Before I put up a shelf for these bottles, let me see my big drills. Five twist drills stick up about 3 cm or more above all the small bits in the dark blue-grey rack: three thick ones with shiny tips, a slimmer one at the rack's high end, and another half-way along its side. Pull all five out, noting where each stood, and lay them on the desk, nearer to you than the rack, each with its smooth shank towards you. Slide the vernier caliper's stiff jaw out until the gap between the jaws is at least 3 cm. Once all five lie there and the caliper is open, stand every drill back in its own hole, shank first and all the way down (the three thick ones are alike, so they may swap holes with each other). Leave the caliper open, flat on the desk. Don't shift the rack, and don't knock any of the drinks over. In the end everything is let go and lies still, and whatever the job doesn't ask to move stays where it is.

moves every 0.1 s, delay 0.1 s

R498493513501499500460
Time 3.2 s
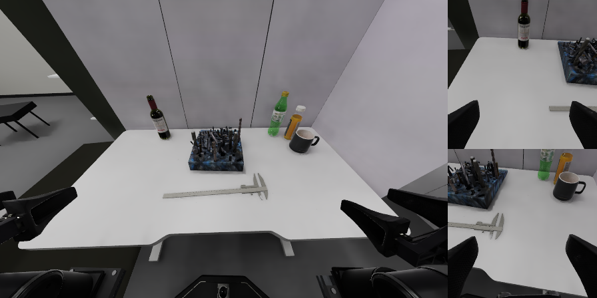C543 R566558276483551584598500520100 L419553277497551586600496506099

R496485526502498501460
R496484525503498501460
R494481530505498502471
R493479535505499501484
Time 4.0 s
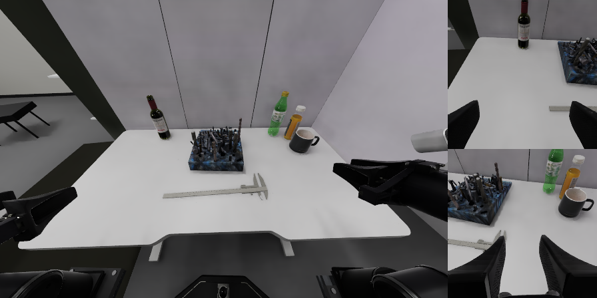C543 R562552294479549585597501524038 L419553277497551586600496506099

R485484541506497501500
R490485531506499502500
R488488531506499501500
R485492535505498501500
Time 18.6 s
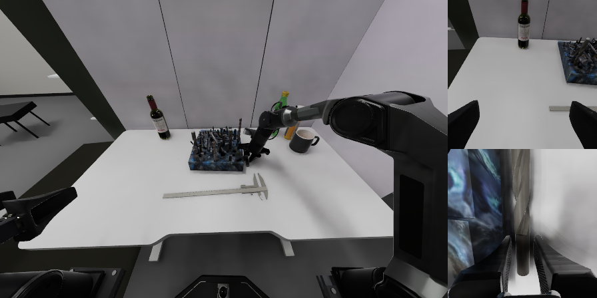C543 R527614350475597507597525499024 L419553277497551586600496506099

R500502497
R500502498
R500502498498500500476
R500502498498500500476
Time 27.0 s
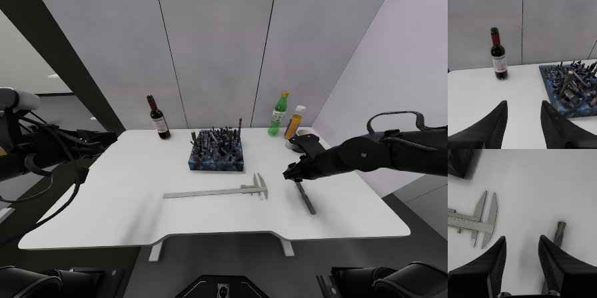C543 R554588315486587547595499531036 L431546313514541590599498485036

R470485524515494507500 L521507532505506499500
R469487525516494507500 L524509533505507499500
R470489523514494507500 L523508530505506499500
R469489524515494508500 L525511528505506499500
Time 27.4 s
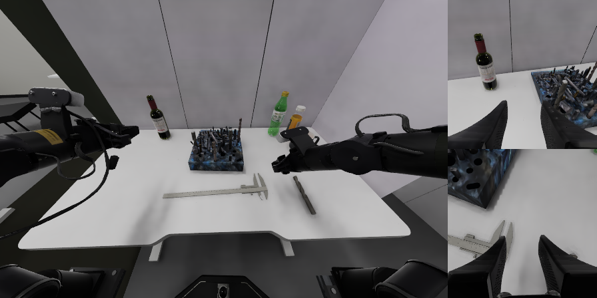C543 R544584322476577560593500538036 L438550324521538590598498479036

R467490525515494508500 L527513528506507499500
R470490523514495507500 L525513525505506499500
R468490525515495508500 L526516522505506498500
R466490528516496508500 L528518521505506498500
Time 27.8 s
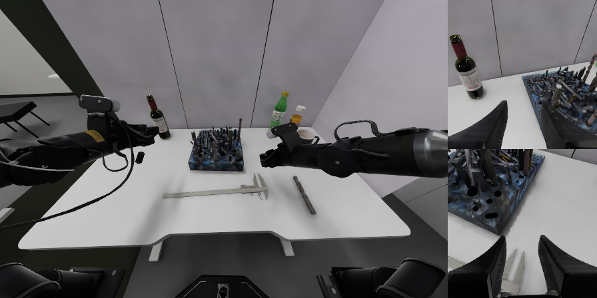C543 R535582330467565569590501543036 L446556333527535590596499472036

R468490527515496508500 L527517519506506499500
R468490528515496508500 L526519515505506499500
R467491529515497508500 L526520513505506498500
R466491528515496508500 L525520511505505498500
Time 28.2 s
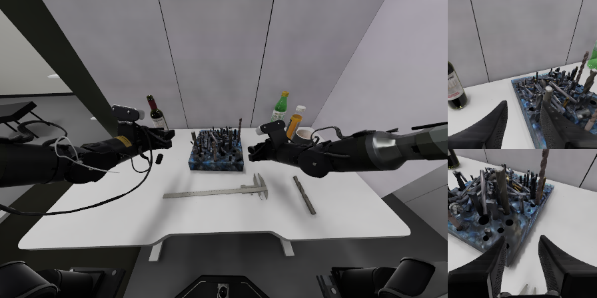C543 R524580339458550576588501548036 L455564338534531589594499465036

R475493520511498506500 L518513507504504498500
R480495518509499505500 L515511504504503499500
R482497517507499504500 L513510503503503499500
R484498517507499504500 L513511502503503499500
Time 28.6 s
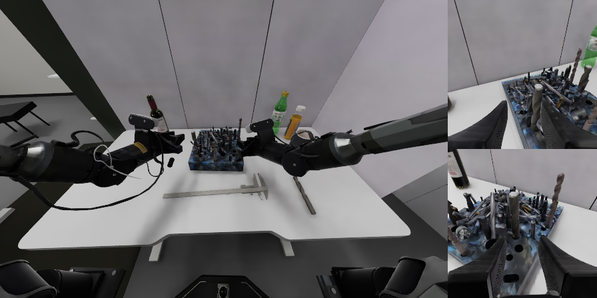C543 R517579345454539580587501550036 L460569340538527588592499460036

R486498515506499503500 L511510501503502499500
R488498512505500503500 L510508501502502499500
R489498510504500503500 L508507500
R490498509504500502500 L506506500501501499500
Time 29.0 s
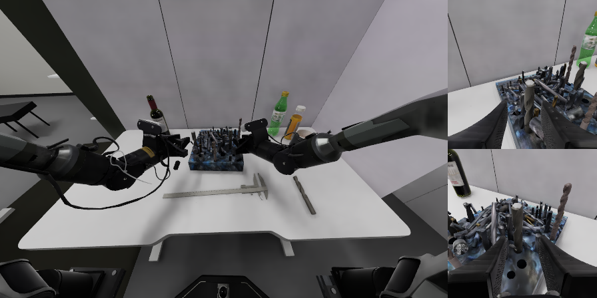C543 R513579349452534581586501551036 L464572341541525588591500458036

R492498509504500502500 L506505500
R492498508504500502500 L505504501502501499500
R492498508503500502500 L506504501
R494498506 L504503500
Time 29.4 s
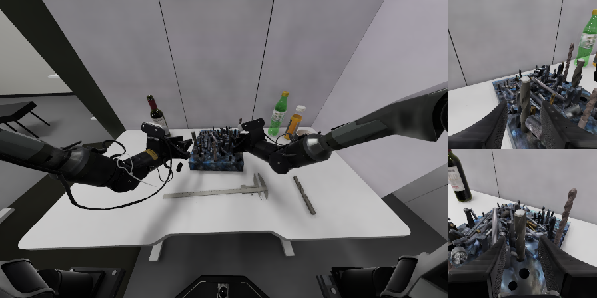C543 R511579352451531582586501551036 L465574341542524588590499457036

R496498504 L503501500
R497499502
R498499501
R498499501
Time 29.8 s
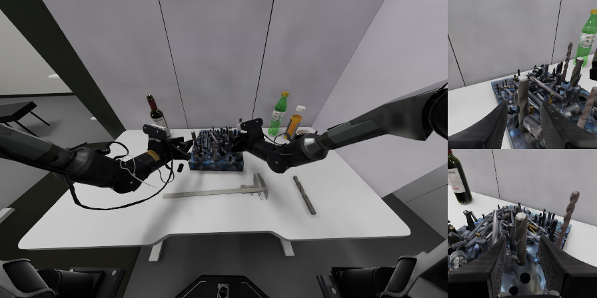C543 R510579352451530582586501551036 L466575341542524587590500457036

R498499501
R498499501
hold
hold
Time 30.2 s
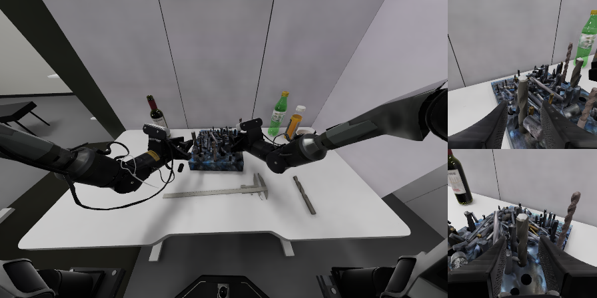C543 R510579352451529582586501551036 L466575341542524588590500457036

hold
hold
R497502505 L504502509
R495504509 L507504516
R495504510 L508504520500500499500
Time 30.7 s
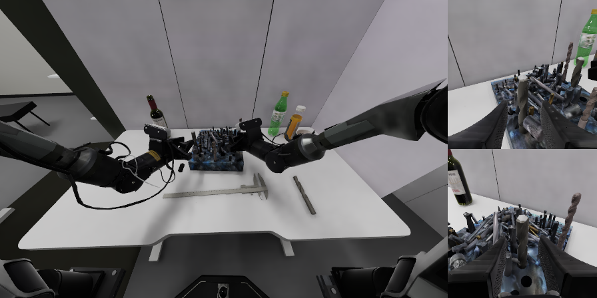C543 R509579354451529582586501551036 L467576343542524588590500457036

R495505508 L507503518
R497504506 L505503515
R497505506 L504503512
R497505507 L504504510
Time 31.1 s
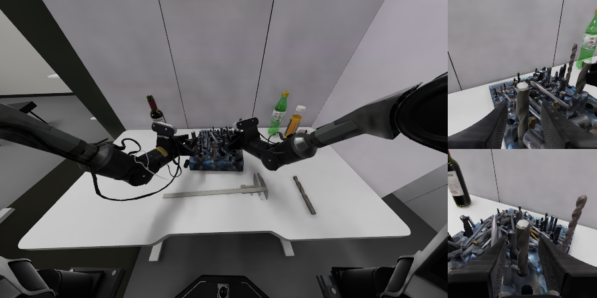C543 R507580357451528582586501551036 L469577348542523588590500457036

R496506507 L504503509
R497507506 L503503509
R497507506 L503503510
R498507505 L503503508
